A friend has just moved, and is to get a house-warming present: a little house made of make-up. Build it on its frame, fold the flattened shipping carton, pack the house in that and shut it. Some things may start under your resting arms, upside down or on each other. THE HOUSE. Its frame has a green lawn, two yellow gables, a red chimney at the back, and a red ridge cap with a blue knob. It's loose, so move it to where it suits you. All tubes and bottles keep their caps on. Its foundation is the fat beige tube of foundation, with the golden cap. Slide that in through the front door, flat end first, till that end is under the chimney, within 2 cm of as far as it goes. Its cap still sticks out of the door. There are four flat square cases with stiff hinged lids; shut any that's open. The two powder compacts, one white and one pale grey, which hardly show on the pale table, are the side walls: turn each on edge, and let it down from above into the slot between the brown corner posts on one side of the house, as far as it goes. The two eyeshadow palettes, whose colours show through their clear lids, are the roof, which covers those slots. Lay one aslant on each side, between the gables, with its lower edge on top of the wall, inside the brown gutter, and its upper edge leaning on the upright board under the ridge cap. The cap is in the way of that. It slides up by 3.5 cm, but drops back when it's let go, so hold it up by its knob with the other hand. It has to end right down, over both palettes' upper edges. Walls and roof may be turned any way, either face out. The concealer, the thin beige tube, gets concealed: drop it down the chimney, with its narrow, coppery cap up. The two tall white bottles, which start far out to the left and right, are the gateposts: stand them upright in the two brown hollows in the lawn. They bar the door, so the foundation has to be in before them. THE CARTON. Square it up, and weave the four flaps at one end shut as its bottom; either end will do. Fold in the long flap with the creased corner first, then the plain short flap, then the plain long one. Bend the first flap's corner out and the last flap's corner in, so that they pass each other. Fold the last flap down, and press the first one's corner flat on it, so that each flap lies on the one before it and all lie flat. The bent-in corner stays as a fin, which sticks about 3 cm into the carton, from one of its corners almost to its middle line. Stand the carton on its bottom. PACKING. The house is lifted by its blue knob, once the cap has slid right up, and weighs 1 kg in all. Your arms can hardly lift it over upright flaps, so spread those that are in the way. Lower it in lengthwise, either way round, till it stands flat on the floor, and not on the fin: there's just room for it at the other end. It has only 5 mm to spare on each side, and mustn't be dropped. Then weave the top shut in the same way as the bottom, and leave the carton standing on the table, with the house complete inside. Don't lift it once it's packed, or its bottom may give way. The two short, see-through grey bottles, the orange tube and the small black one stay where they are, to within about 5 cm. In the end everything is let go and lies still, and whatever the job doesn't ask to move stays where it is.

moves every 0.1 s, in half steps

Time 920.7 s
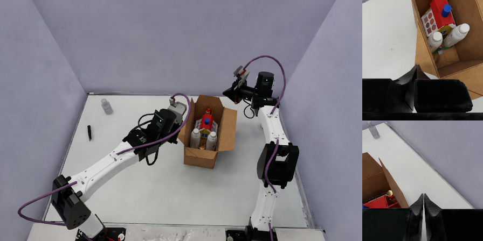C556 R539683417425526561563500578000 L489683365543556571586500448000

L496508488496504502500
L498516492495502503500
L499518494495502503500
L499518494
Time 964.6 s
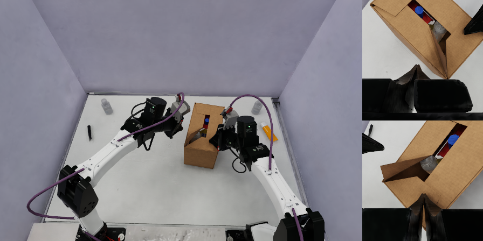C556 R520693361441551563581537545000 L495687369573554542551499414000

R507552483479500495500 L535518467
R507552483479500495500 L529508477
R510552484479500495500 L523498484
R510552484479500495500 L520490490
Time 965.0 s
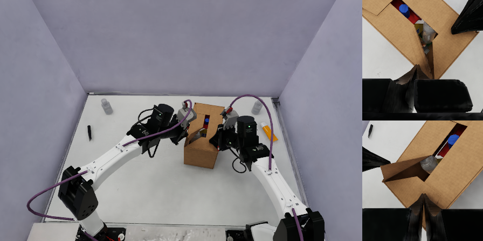C556 R520693361441551563581537545000 L499690364573554541550499413000

R508552485479500495500 L520488490
R507552483479500495500 L522490482
R507552483479500495500 L529492477499500498500
R508552485479500495500 L527494478
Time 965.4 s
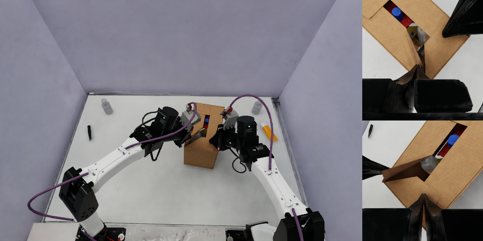C556 R520693361441551563581537545000 L503689361573554541550499413000

R510552484479500495500 L523498480
R510552484479500495500 L521504483497498499500
R507552483479500495500 L520512481
R507552483479500495500 L517528480493498504500
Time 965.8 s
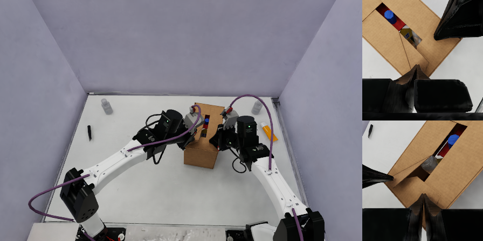C556 R520693361441551563581537545000 L506690358573554541550499413000

R507552483479500495500 L514544479492498506500
R510552484479500495500 L505556479490498512500
R510552484479500495500 L497572481486498516500
R510552484479500495500 L489582483483496520500
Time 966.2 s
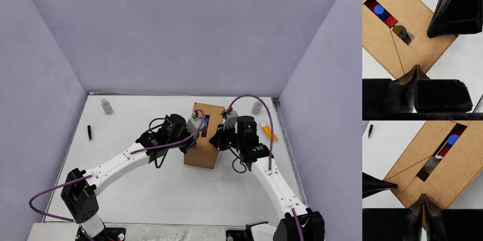C556 R520693361441551563581537545000 L508692355573555541550499413000

R507552483479500495500 L485594483480496523500
R507552483479500495500 L485594483479498521500
R507552483481500494500 L484594481480498523500
R502526490491500495500 L481592480480498523500
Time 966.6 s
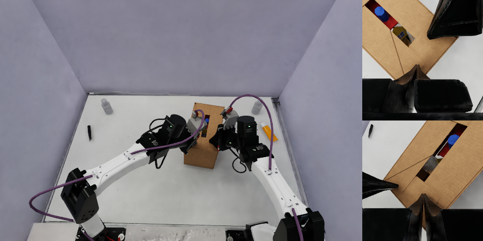C556 R520693361441551563581537545000 L508692356573554542550499413000

R495498498500498500500 L481592480478498524500
R505478493 L487570487484498517500
R516456488500502500500 L493548495490498512500
R521434483 L497524504496498504500
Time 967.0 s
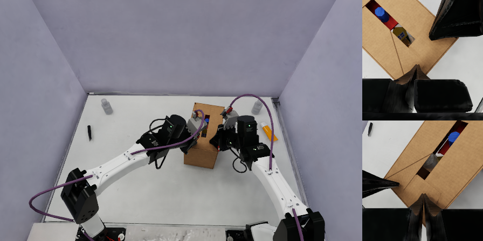C556 R521693359442554561581538544000 L508692356573554542550499414000

R522414480 L500502513502496499500
R516416488510500502500 L495486509
R508430494513498503500 L492472506
R501454497513496503500 L488464504
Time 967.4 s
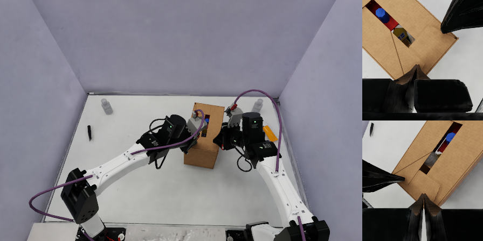C556 R523686357443556560582538542000 L508692356573554542550499414000

R501466502511496504500 L488464504
R499462507513498503500 L488458504
R500460509515498504500 L488458504
R499460512515498504500 L487460502
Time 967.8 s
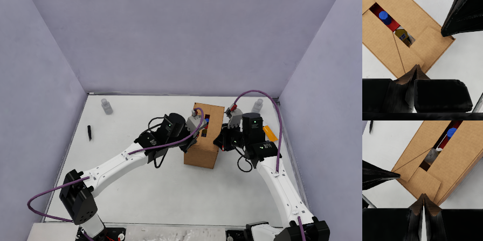C556 R523687356443557559582539542000 L508689355573553542550499414000

R499460512515498504500 L487462502
R499460512515498504500 L488464499
R499458512517498503500 L487466502
R499458512517498503500 L489466501
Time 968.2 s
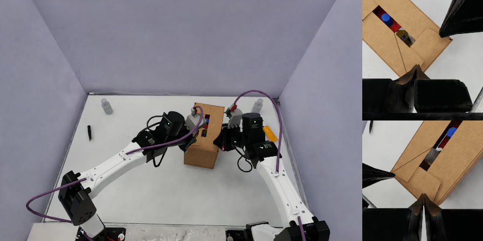C556 R523687356443557559582539542000 L507686355573553542550499414000

R499458512517498503500 L490472503
R499458512515498504500 L492476502
R499458512515498504500 L493480504
R499458512515498504500 L493482504
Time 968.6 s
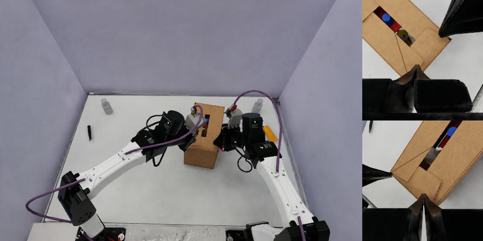C556 R523687356443557559582539542000 L507685354573554542550499414000

R498458514517498503500 L494482505
R498456514518498505500 L494480505
R498460514515500504500 L494480505
R499464512515500504500 L496480504
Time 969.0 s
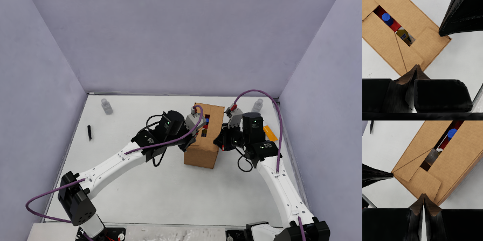C556 R523686356442557559582539543000 L507685354573554542550499414000

R499464512515500504500 L496480504
R499464512515500504500 L496480504
R499464512515500504500 L494480505
R499464512515500504500 L494480505
R499464512515500504500 L496482504
R499466512515500504500 L496488504
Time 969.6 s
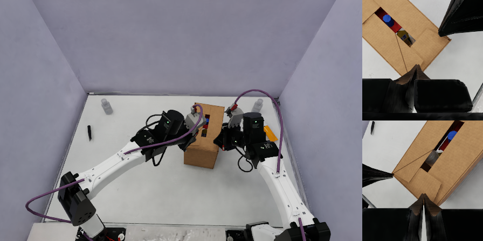C556 R523685356442555560582538543000 L507684354573553542550499414000

R499472512513500503500 L496490504
R498482510507500501500 L496488504
R498492505 L496490504
R500498504 L496488504
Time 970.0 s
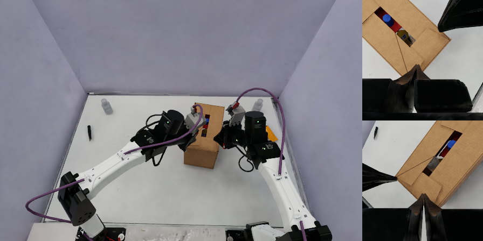C556 R523682357442552563581537545000 L507684354573554542550499414000

L496488504
L496490504
L496488504
L496488504
L496488504
L496488504
L496488506
L496490506
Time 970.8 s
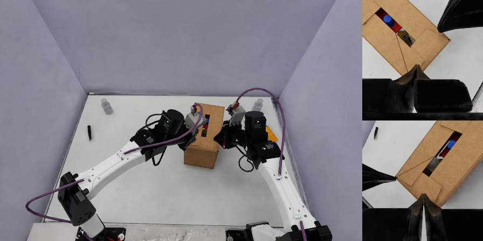C556 R523682357442552563581537545000 L507682354573553543550500414000

L496496504
L496502504
L496502504
L496502504
R512498492502504495518 L473496495498494501520
R526492480504510489518 L451488486498488501520
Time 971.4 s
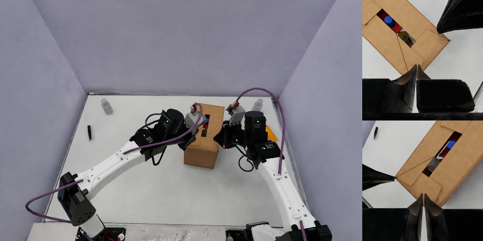C556 R523682357442552563581537545002 L507682354573553543551500414002

R538486472504514485535 L424482477496482502539
R548482463506518481520 L407486470496478504523
R543488465503516483514 L421502476492482506515
R553492458503520479518 L424518477491480509521
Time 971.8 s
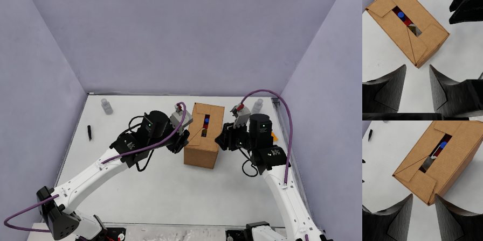C556 R527677354448551568585530543039 L495671349572549550557500418043

R563496451500524473517 L421532476487480511520
R563498451498524474513 L424542477487480513515
R566496445500526473518 L418532474487478513508
R567498447499526471517 L415522473489478510507
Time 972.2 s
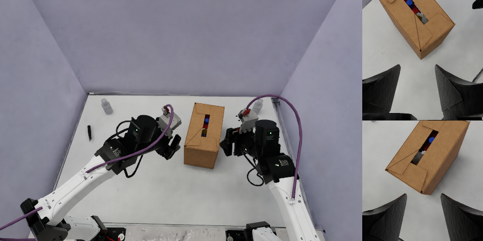C556 R534675348459553574591520536064 L485670345567550555564500423065

R567500447497526472512 L414528471487478511506
R556504456497522477500 L429536477487480511500
R550504462496520479500 L440538483487482511500
R546504466497518481500 L451544486488484512500
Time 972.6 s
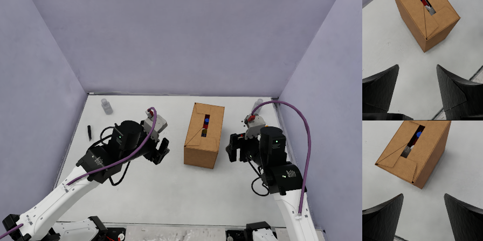C556 R540673343470555578595511529070 L475667341562550560570499428068

R544504467496516482500 L454548487487486513500
R540502469496516484500 L457544490488488512500
R535502471497514486500 L462538492489488510500
R531504473496512488500 L469540495489490510500
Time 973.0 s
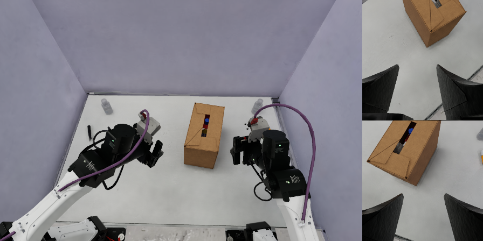C556 R544672340476556579597506525070 L470667339559552562573499431068

R529504477496512488500 L473542495489490510500
R527504478496510488500 L476542496489492510500
R525504479497510490500 L476542496489492510500
R525504479497510490500 L477540498489492510500
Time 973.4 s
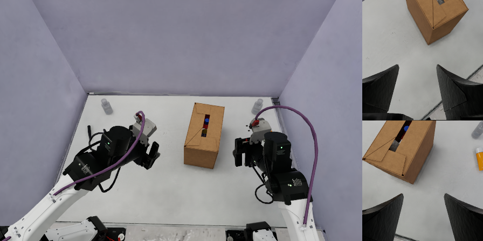C556 R546672339479556580597503523070 L467667337558552563574499433068

R522504480498510492500 L482540500489492510500
R519504484496508493500 L488542504489494510500
R516506488497508495500 L492544506491496509500
R514508488496506496500 L494542505491496509500
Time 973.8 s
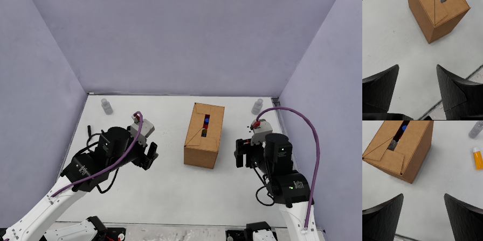C556 R547672338481556581598502522070 L465667336556553564575499434068

R513508489496506496500 L495542507491496509500
R513508489496506496500 L496538506493496508500
R513508489496506496500 L496536506493496508500
R513508489496506496500 L496538506493496508500
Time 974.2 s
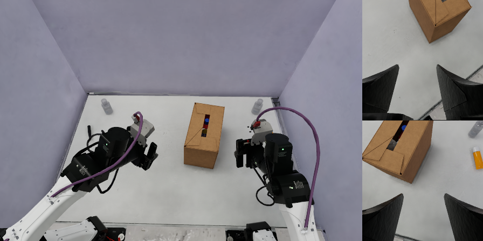C556 R547672338481556581598502522070 L465667336556553564576499435068

R511506490496506496500 L496536506493498508500
R511506490497506495500 L498538505491498509500
R511506490497506495500 L498536505491498509500
R511508490497506495500 L498536505491498509500
R511508490496506496500 L498536505492498506500
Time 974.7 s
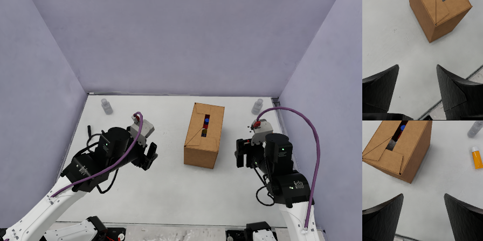C556 R547672338482556581598501521070 L464668336556553564576499435068

R511508490496506497500 L499536507492498506500
R511508490496506497500 L499534507492498506500
R511508490496504497500 L499536507492498506500
R508508489496504497500 L499534507492498506500
R508508489496504497500 L501536506492498506500
R508508489496504496500 L501536506492498506500
R508508489496504497500 L501536506492498506500
R508508489496504497500 L501534506492498506500
R508508489496504497500 L501536506492498506500
R508508489496504497500 L501532506492498506500
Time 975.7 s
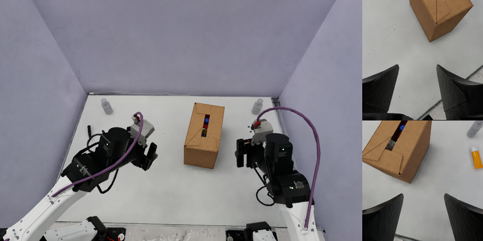C556 R548672338482556581598501521070 L464668336555554564576499435068

R508508489496504497500 L501530506494498505500
R508508489496504497500 L501528506494498505500
R506508490496504497500 L501528506494498505500
R505506493 L501528506494498505500
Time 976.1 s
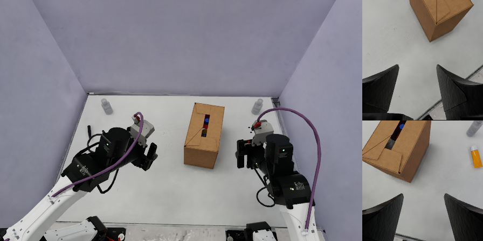C556 R548672337483557581598501520070 L464669336555554564576499435068

R504506496 L501528506494498505500
R504506498 L501528506494498505500
R502506499 L501528506494498505500
R502506499 L501526506495498507500
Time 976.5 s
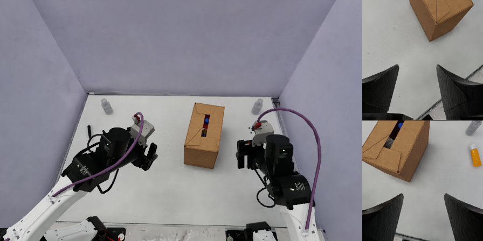C556 R548672337484557580598500520070 L464669336555554563576499435068

R502504499 L501524506496500504500
R502504499 L501518506
R502504499 L501514506
R500504500 L503510505
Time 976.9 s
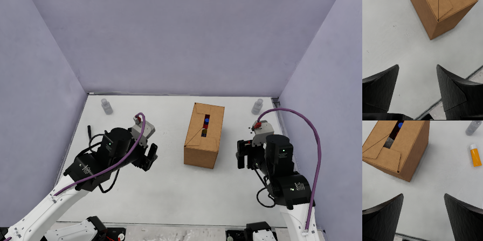C556 R548672336484557580598500520070 L464671336554556563577499436068

R500504500 L504506504
R500504500 L504508504
R502504499 L504506504
R502504499 L504508504
R502504499 L504508504
R500504500 L504506504
R500504500 L504506504
L504506504
L504506504
R500504500 L504506504
L504506504
L504506503
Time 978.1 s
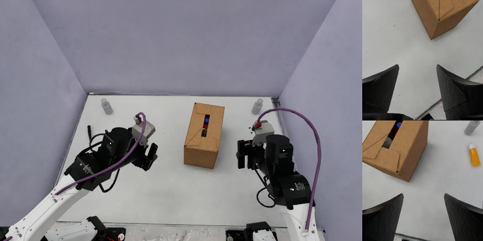C556 R549672337485557581598500519070 L464671337553557563577499436068

done
